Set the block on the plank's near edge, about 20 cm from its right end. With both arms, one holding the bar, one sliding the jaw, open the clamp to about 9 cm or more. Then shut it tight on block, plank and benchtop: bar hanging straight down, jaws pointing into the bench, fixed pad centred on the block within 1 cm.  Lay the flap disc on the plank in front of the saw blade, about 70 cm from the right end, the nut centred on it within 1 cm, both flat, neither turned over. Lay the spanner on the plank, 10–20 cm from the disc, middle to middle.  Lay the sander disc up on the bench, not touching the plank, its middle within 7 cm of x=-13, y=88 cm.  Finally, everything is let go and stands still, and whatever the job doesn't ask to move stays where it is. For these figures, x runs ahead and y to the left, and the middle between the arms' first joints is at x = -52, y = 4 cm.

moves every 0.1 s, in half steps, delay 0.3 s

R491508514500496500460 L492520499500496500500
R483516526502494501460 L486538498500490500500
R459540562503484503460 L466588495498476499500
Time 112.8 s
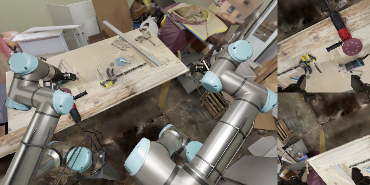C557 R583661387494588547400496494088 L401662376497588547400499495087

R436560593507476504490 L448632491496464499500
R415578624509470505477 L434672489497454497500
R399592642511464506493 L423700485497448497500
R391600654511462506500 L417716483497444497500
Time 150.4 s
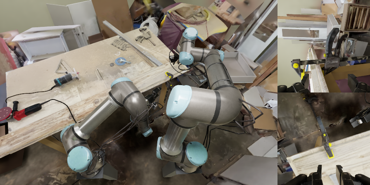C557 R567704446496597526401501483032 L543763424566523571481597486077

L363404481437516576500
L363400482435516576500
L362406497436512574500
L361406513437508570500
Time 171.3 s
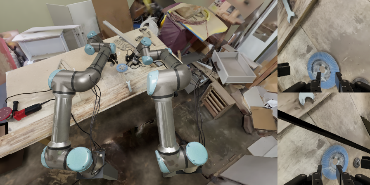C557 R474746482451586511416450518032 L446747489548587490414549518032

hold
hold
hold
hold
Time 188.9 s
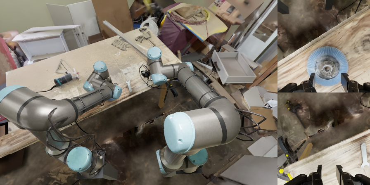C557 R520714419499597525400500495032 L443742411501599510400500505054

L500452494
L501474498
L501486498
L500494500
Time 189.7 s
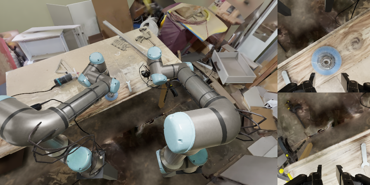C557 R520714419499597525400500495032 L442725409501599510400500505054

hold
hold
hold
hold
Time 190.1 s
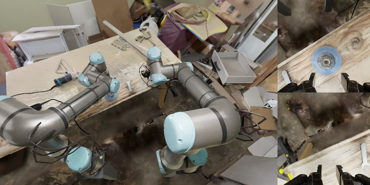C557 R520714419499597525400500495032 L442725409501599511400500505054

hold
hold
hold
hold
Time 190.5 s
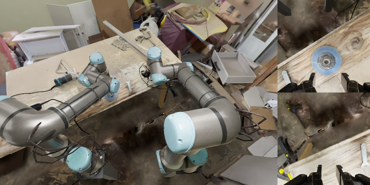C557 R520714419499597525400500495032 L443725409501599511400500505054

hold
hold
hold
hold
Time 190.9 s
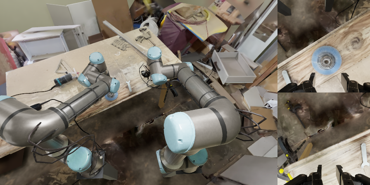C557 R520714419499597525400500495032 L443725409501599511400500505054

done
